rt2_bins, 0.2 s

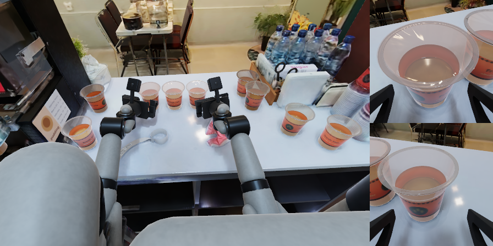R 637 -29 67, 90 29 -33, 31 -95 0, 84. L 650 212 61, 88 -31 -35, -33 -94 0, 85. Base. Camera 65 60 530, 70 0 -72, -2 -100 -2

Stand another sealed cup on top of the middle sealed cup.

0 118 113 138 128 129 119 15 115 134 134 128 125 127 14 128 128 128
